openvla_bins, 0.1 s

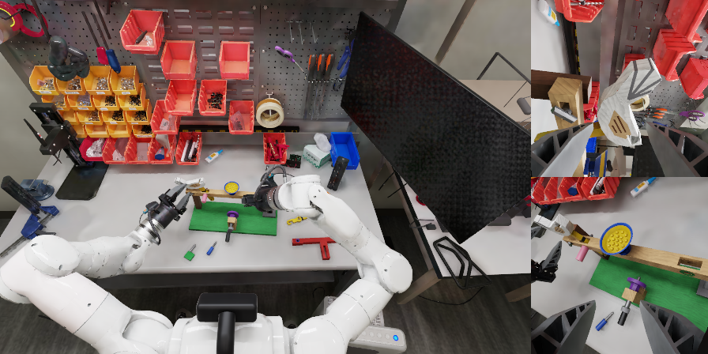R -57 89 941, -58 12 81, 81 1 58, 39. L -290 51 1013, 53 -70 48, -11 -62 -78, 46. Camera 1046, 3 -62 -78

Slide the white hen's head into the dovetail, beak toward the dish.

138 128 133 129 127 119 131 128 128 128 128 128 128 152
